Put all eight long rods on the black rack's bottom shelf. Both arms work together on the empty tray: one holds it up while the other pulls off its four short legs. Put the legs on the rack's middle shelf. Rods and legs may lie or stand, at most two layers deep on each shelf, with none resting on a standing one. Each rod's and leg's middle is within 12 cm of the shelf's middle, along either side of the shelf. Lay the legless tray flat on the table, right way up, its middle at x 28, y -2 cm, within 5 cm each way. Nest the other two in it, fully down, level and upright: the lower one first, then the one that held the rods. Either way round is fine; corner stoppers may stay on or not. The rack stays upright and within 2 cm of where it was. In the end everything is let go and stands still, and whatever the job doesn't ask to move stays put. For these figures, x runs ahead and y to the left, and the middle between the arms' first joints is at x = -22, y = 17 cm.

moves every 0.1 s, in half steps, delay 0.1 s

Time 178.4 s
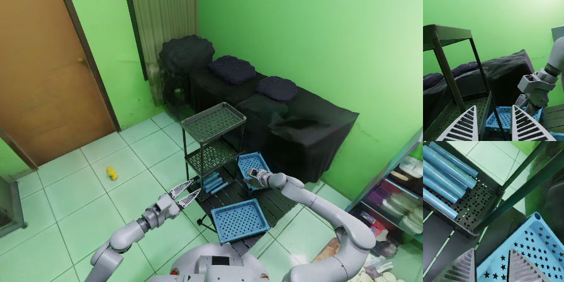C546 R557767440466572561544455578040e637712327 L489702379569510571567527431040e398733251

R528494517497522514500 L499496502
R527494519495522513500 L497496501
R529494520495520513500
R526494521497520514500 L497496501
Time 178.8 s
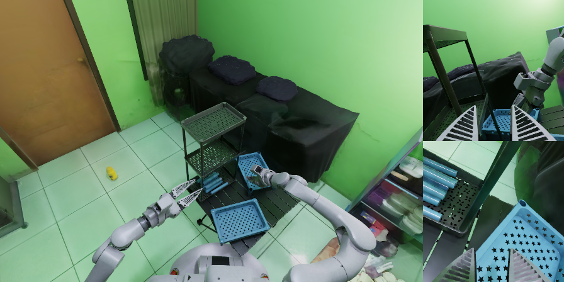C546 R562766443469571563559463572040e637712326 L490702379570509571566527430040e398734252

R524494520497518514500
R524496520497518512500
R525494523497518512500e496516505
R522496521497516512500e494518504
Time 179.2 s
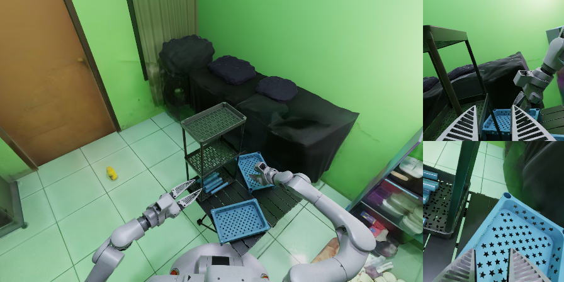C546 R567765446471570565569468565040e637713327 L489701379570509571566528430040e398734252

R522512515494514510500
R521508519496514509500
R521498523498514510500
R517498522498512510500
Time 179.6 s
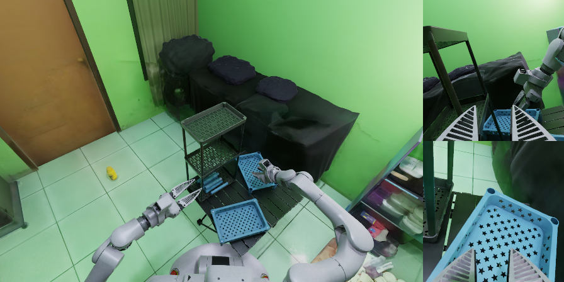C546 R572767449473570566577475558040e636716327 L489701379570509571566528431040e398734252

R516494526499512508500
R515496527499510508500 Le501492492
R515496527501510509500 Le499492491
R514496525501510509500 L502504501
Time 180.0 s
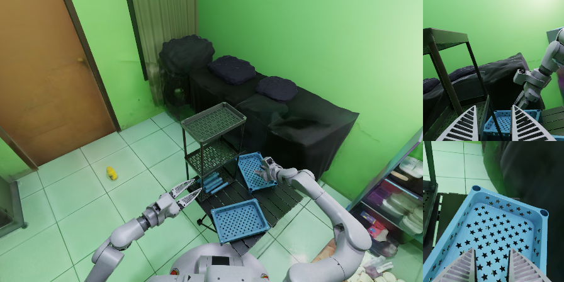C546 R577768454475570567583481552040e635716329 L489701379570508571566528431040e398734251

R514498525499508508500 L499504502
R515498527499508508500
R512496529501508509500e489514511
R513498527501510509500e489516511
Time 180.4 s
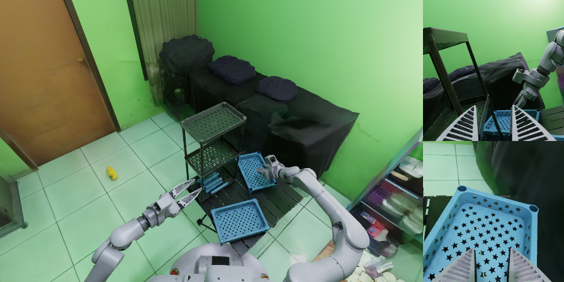C546 R580768459475569568587485547040e634718330 L489701379570509571566528431040e398733251

R515510521498510506500
R517508522498508506500
R516500524499508508500
R514500525499508508500
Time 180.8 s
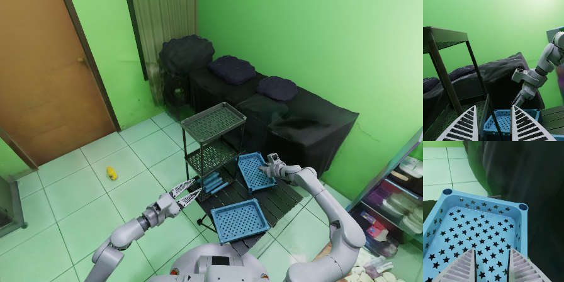C546 R584770462477570568590489542040e633719331 L489701379570509571566528431040e398733251

R504494517500504504500
R502492516500504504500
R505494519502506507500
R507494520502506507500
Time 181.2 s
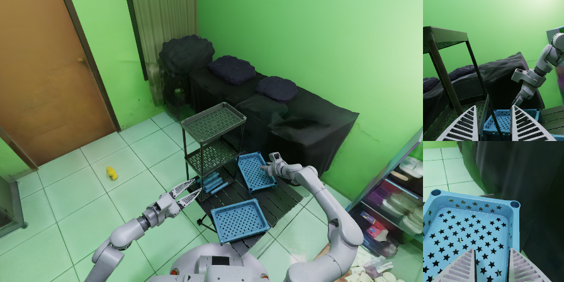C546 R587772465478570568592492538040e631720333 L489701379570509571566528431040e398733251

R507494520500506504500
R508494518500506504500
R506492517500504504500
R507490516502504505500
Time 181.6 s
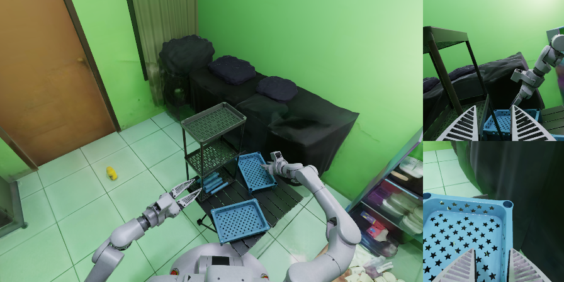C546 R589773467479570568593494535040e630720334 L489701379570509571566528431040e398733251

R503490514502504505500
R505490515 Le501492492
R505492515501504503500 Le501492492
R501490513
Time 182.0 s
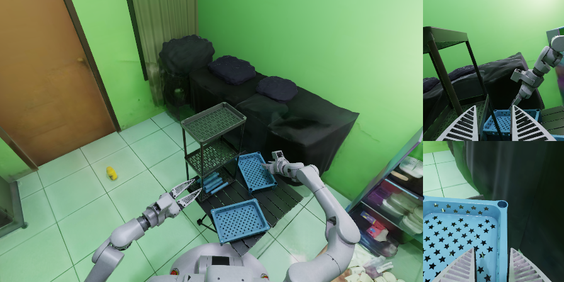C546 R591773469479570568594496533040e630721335 L489701379570509571566528430040e398732250

R501490513501504503500
R501490513
R502490512
R502488512503502503500
